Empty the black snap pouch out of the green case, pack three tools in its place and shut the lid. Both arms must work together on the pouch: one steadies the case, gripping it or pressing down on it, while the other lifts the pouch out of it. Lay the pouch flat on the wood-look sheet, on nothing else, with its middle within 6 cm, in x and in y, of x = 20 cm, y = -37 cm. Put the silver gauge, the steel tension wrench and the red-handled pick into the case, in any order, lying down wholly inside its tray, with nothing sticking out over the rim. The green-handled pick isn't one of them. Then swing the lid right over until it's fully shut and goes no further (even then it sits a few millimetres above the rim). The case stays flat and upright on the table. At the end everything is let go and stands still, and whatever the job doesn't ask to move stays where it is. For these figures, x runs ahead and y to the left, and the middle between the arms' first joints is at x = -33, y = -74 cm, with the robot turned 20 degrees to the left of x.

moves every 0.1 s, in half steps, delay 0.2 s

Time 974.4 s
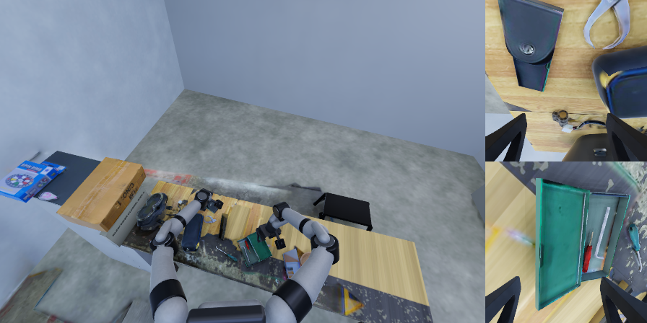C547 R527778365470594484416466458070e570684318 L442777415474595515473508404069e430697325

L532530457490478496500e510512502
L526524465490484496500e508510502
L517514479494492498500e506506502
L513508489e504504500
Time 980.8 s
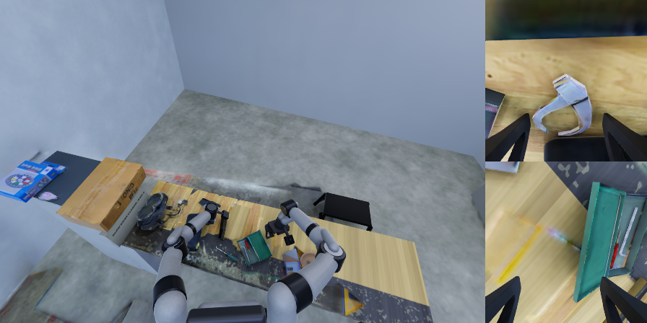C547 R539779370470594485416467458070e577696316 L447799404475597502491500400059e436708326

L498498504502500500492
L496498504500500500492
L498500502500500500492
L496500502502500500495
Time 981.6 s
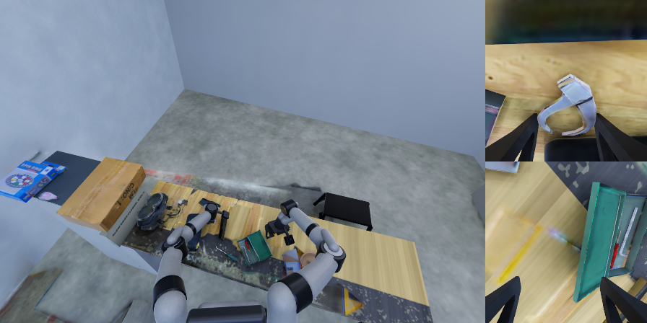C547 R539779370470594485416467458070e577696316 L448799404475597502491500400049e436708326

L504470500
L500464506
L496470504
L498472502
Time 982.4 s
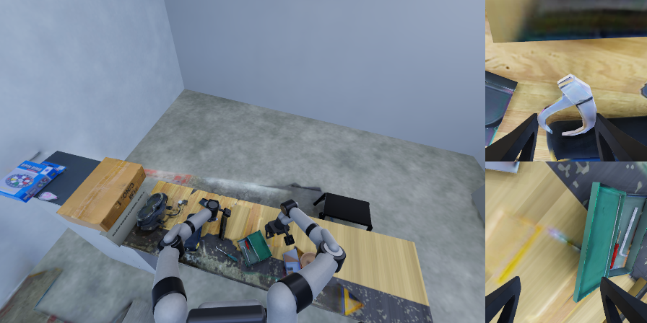C547 R539779370470594485416467458070e577696316 L451789403476597501490499400049e434703326

L496474502
L494486504
L492494502
L494498500
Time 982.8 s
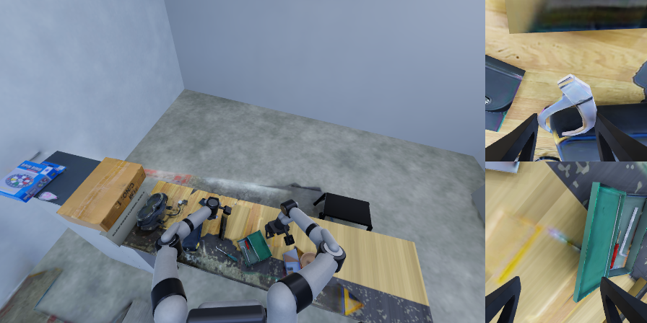C547 R539779370470594485416467458070e577696316 L451785404476597502490499400049e433700326

L494498502
L494498502
L494498502
L496498502
L494498502
L494498502
L494498502
L494498502
L494498502
L496498502
L498498502
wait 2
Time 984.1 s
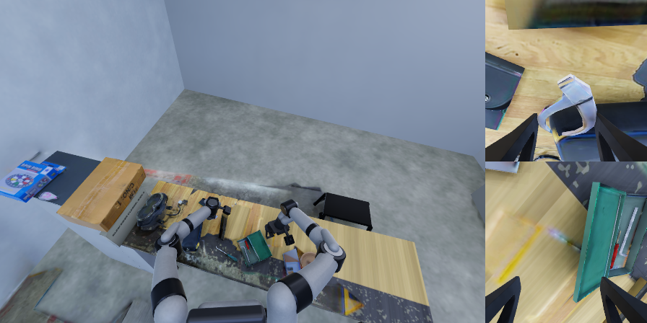C547 R539779370470594485416467458070e577696316 L451785403476597501491499400049e432700326

L508496500502504502500e498498500
L534494494504516504500e500496498
L569492483506532508500e502494498
L602492469506546510500e504494498
L625492448508558510500e504492498
L638496422508564510500e506490498
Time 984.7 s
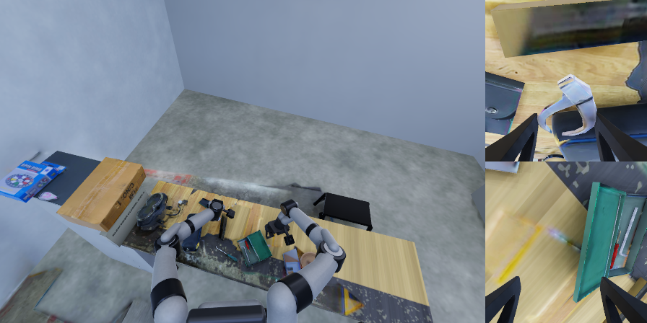C547 R539779370470594485416467458070e577696316 L461784400472596508472500404049e432699325

L639500398506566508500e506492498
L628500382504566504500e504492498
L614500367502564502500e504490496
L590500364500556500500e504490498
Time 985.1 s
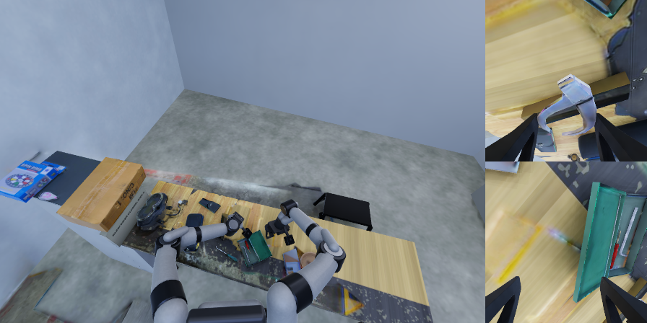C547 R539779370470594485416467458070e577696316 L489784379474594524431500427049e433697325

L570498379500546498500e504492498
L550494406500534498500e504494498
L531494445500520498500e502496500
L515494481502508498500e502498500
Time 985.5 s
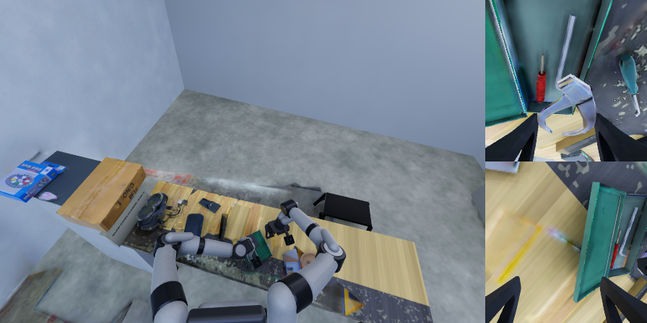C547 R539779370470594485416467458070e577696316 L503785353483594529411499454049e433696324

L506496498
hold
hold
hold
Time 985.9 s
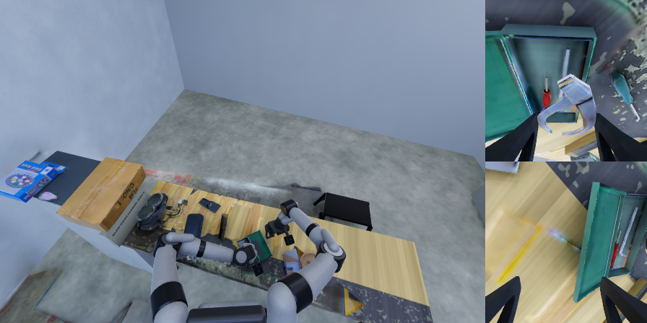C547 R539779370470594485416467458070e577696316 L505784351485594530410499457049e433696324

hold
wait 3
L502506502506502502500
L504514502512502505500
L508516500514502507500
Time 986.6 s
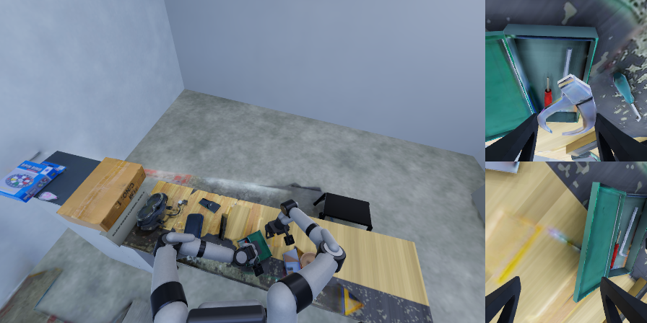C547 R539779370470594485416467458070e577696316 L505784351485593532409500458049e435696324

L510512502514500507500
L508508502510500504500
L506508500508502502500
L504510502508500504500
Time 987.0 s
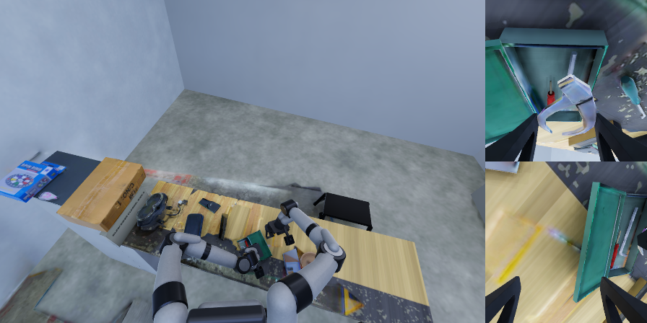C547 R539779370470594485416467458070e577696316 L507787351482589541409500459049e439697326

L502512500506500504500
L506508502506500502500
L504510502506500502500
L502510500506500504500
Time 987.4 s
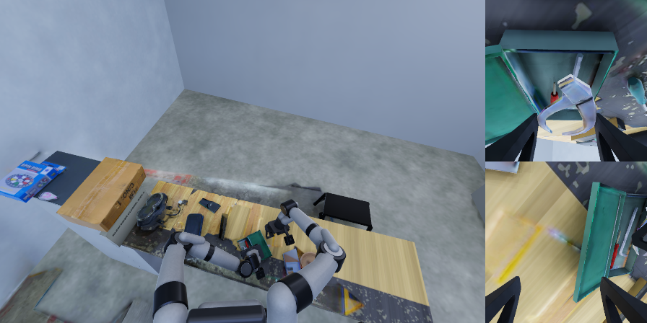C547 R539779370470594485416467458070e577696316 L507788352480586546409501459049e443698326

L502508498
L502508498
L500508500
L500512500
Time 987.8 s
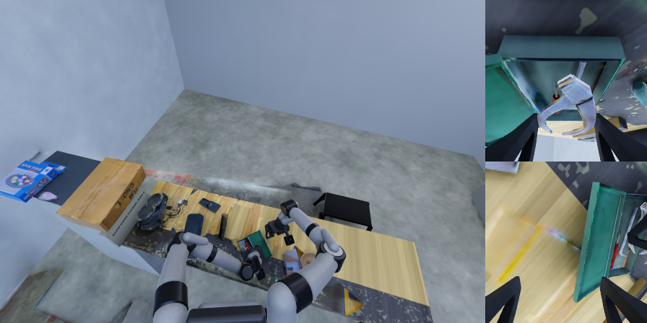C547 R539779370470594485416467458070e577696316 L508789352478585549409500460049e445699326

L500508500
L500508500
L500510500
L500512498
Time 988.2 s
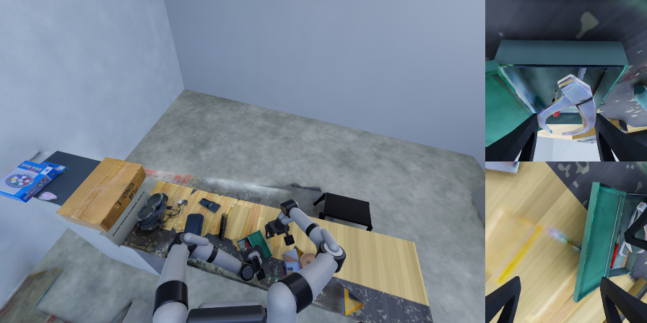C547 R539779370470594485416467458070e577696316 L507790352478585549409500459049e445700326

L500508498
L502504500
hold
hold
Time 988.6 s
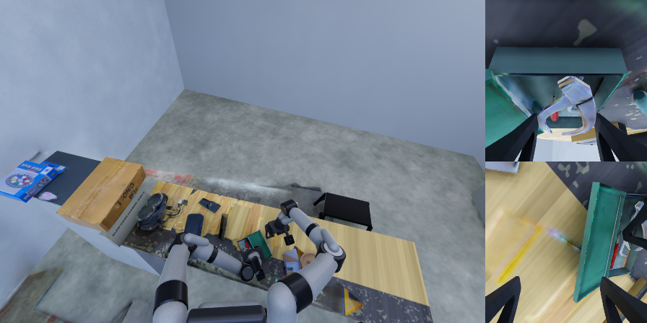C547 R539779370470594485416467458070e577696316 L507792352478585548409499459049e446701326

hold
L502506500
L502508498
L502508498
L502504500500500500514
L500500500500500500507
hold
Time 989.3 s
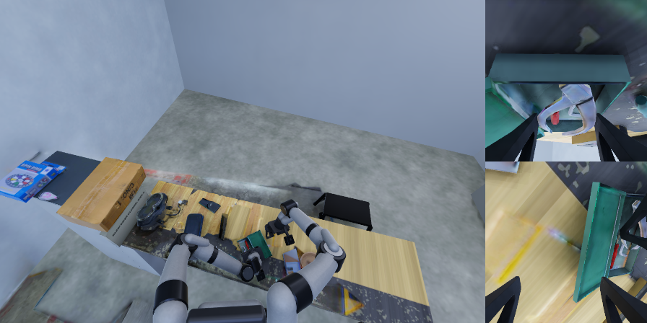C547 R539779370470594485416467458070e577696316 L507793352478585548409499459053e446701326

hold
hold
hold
hold
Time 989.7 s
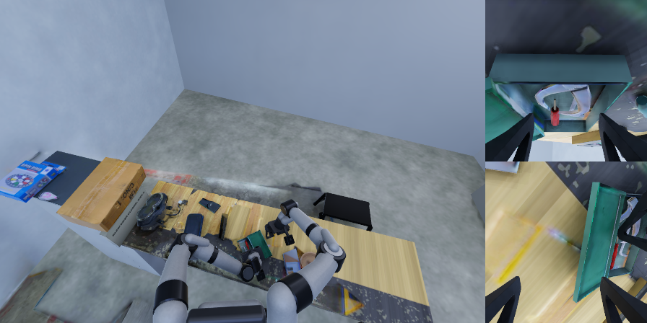C547 R539779370470594485416467458070e577696316 L507793352478585548409499459056e446701326

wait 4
L500488498
L498478498
L498472494
L488476501498512500495
L488480503498526500495
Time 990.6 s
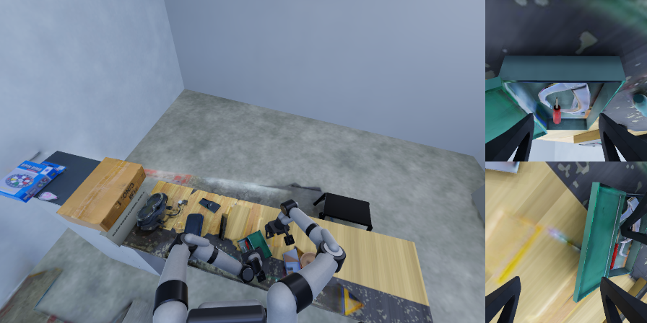C547 R539779370470594485416467458070e577696316 L508791351479585548408500460056e445700326

L482488507496532500492
L478490507496534500492
L478490507498536500492
L478490507498536500492
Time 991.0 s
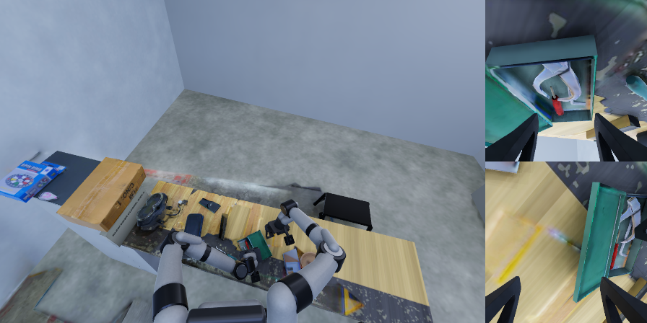C547 R539779370470594485416467458070e577696316 L505788351490586550402500481044e438693325

L478494507498538500492
L478496505498538502492
L478496505498536502492
L480496507498536500492
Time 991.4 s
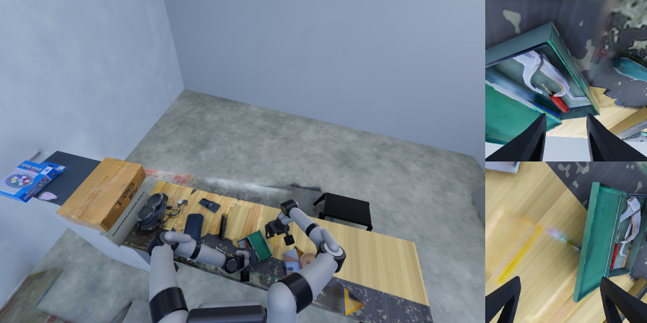C547 R539779370470594485416467458070e577696316 L502787352505587549400500509032e431685322

L484498507500522502493
L481500511500518502492
L486500505500526502493
L482502505500522502500
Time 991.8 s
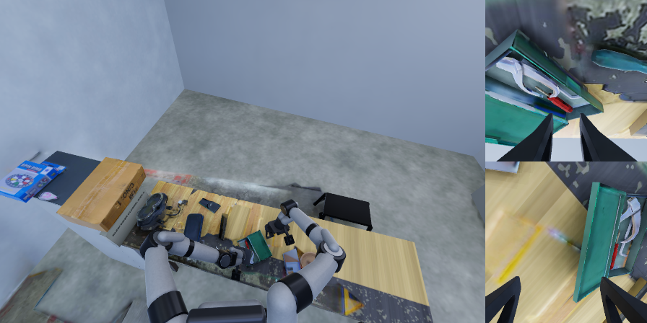C547 R539779370470594485416467458070e577696316 L500787352515588546404502529019e429680319

L484502507500520502495
L488502505500522502495
L484504507500520502500
L486502505500516502500
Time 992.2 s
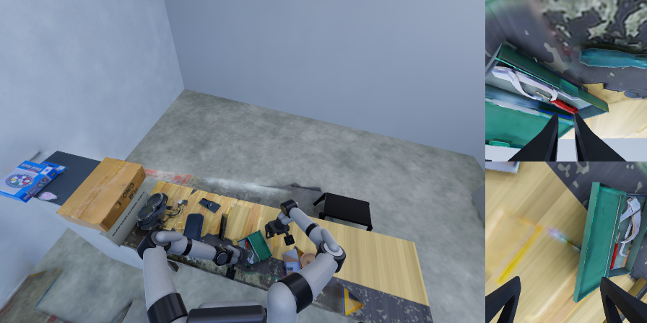C547 R539779370470594485416467458070e577696316 L498787352522588542410501544011e429678318

L488502503500514502500
L490502504500516502500e486504495
L488504505500516502500e484506495
L488500509500514500500
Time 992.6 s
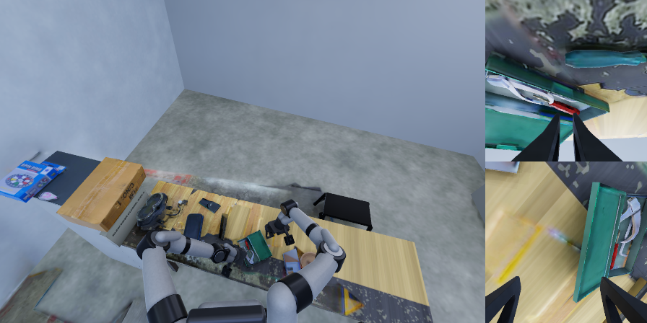C547 R539779370470594485416467458070e577696316 L496788352526588540416500554011e428677318

L494502504500512500500
L492502504500514500495
L490504504500516500495
L486506503500516502495
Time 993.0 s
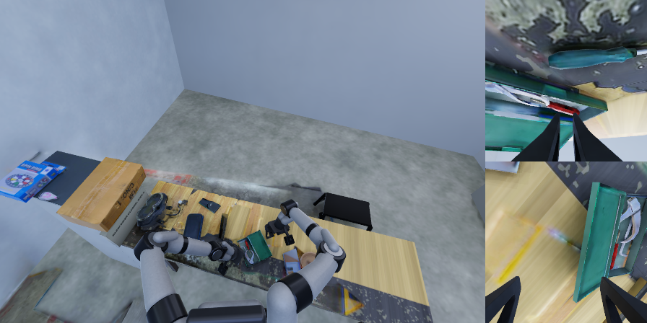C547 R539779370470594485416467458070e577696316 L495788353531588537423501563006e427677317

L488504501500516502500
L490502502500514502500e490506498
L494502504500508502500e488508497
L500498506500500500506
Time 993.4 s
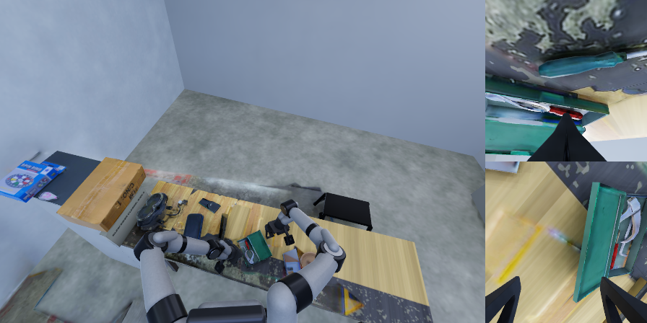C547 R539779370470594485416467458070e577696316 L493789353534588533431500572000e426677317

hold
hold
hold
hold
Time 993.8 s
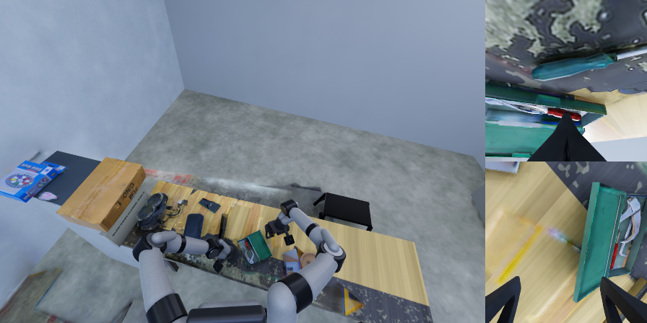C547 R539779370470594485416467458070e577696316 L492789353534588533431500572000e426677317

hold
hold
hold
R490504500 L502510504
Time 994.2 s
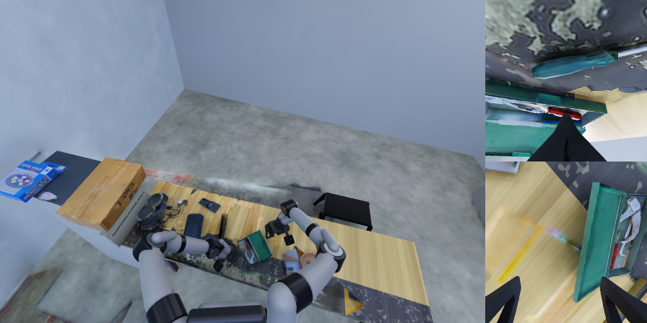C547 R539779370470594485416467458070e577696316 L493789354534588533431500572000e426678317

R478510499 L506522504
R472514499 L506530506500498500500
R472512499 L510526502
R476512499 L512518505
R474514499 L512512507
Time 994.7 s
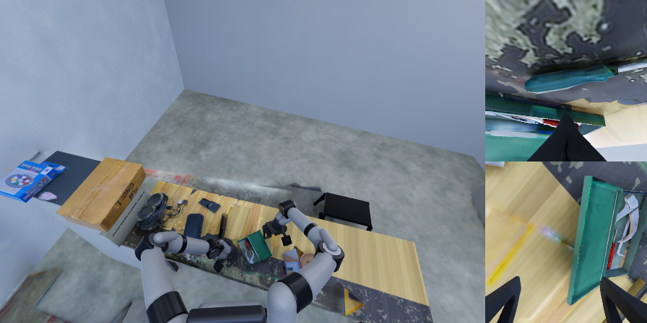C547 R534780370470594485416466458070e576697317 L492794354533589532430501571000e426681318

R472516497 L514510507
R478514497 L512506507e498516504
R478514497 L508502504e494512502
R478518497
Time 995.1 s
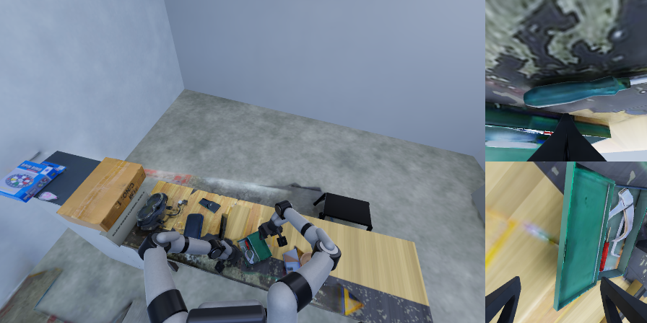C547 R529782369470594484416466457070e575699318 L494796355534588533430500571000e427684319

R474520495e496518504 L494504500
R480516495
R482514493
R476510493
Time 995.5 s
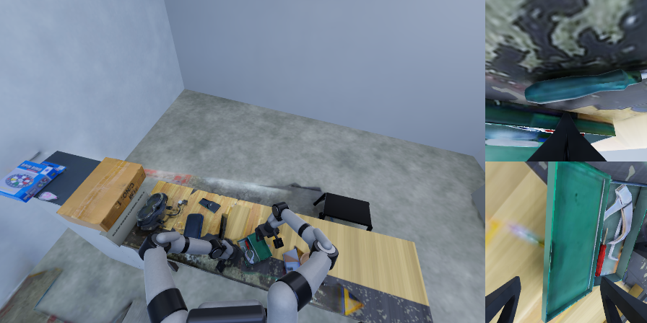C547 R526786368471594484416466458070e573701319 L495796355534588533430501571000e427685319

R474512491
R470506489
R471504485
R478500491
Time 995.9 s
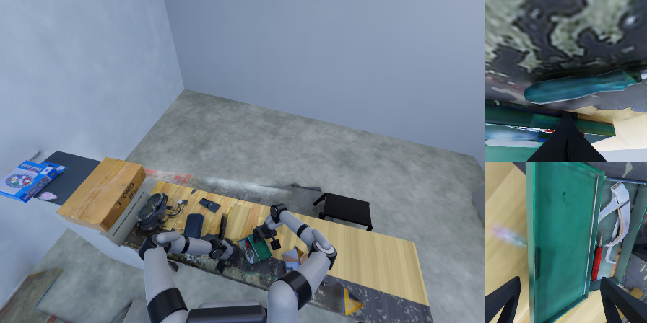C547 R522787367470594484415466458070e573702319 L495796355534588533430500571000e427685319

R484488495
R482476495
R484476497
R488480497
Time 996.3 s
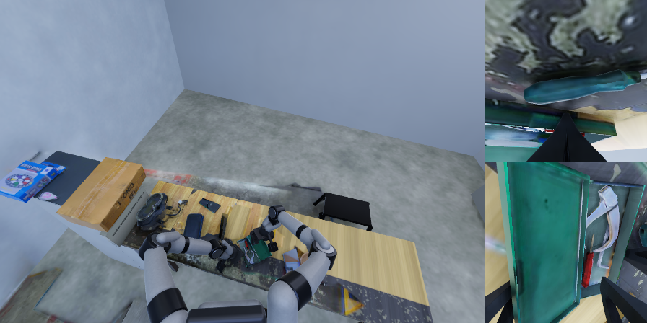C547 R518786365470594483416466459070e573701319 L495796355534588533430500571000e427685319

R488480493
R486480495e498472500
R484480497504500498500e496470502
R480478497504502496500
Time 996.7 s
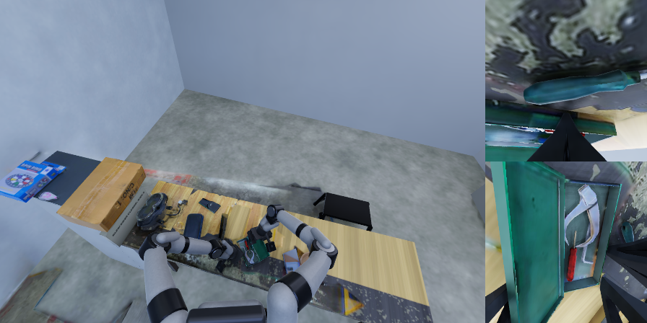C547 R516783363470594483416466458070e573698319 L495796355534588533430500571000e427685319

R482480497504502496500
R482482495504502494495
R478484493504504490495
R476488493504504490492
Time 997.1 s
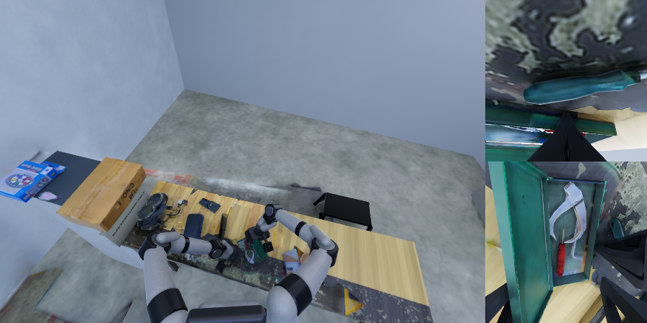C547 R513780362472595486414469459069e572693319 L495796355534588533430500571000e427685319

R474488495504504490492
R474496491504504490492
R472500489504504490492
R480500493504502494492
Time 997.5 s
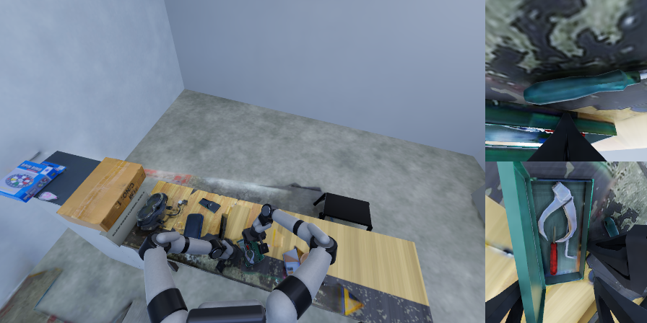C547 R509778360479597489411476462056e570689320 L495796355534588533430500571000e427685319

R484500495504502496492 L490494496
R484504495504502494492 L480490489
R482508489502502494492 L473490485
R484504491500502496492 L478492493
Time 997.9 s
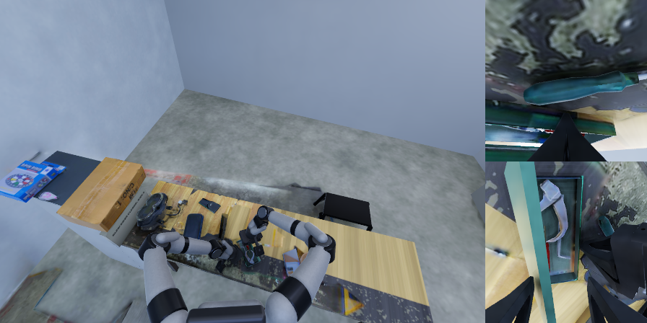C547 R506779359483598492409481464043e569688320 L494796354534588533430500571000e426684319

R486506493502502496492 L480490493e479494487
R486510495504502494492 L478488489e475492483
R482512491502502492495 L473488487
R484508491 L484490493
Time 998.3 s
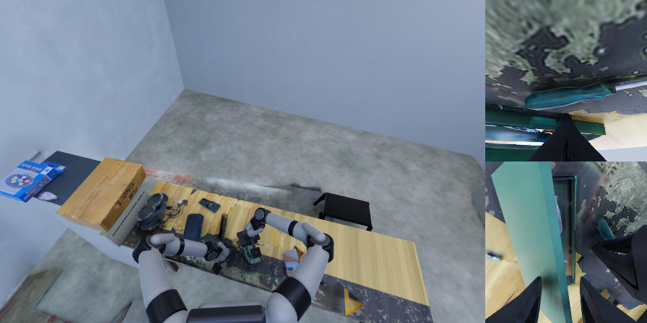C547 R503781358486599493408484465030e568688321 L489795352533588533430500571000e422682316

R486508495 L484488491
R488512495 L477490487
R488516491 L471490485
R490514492 L480490493
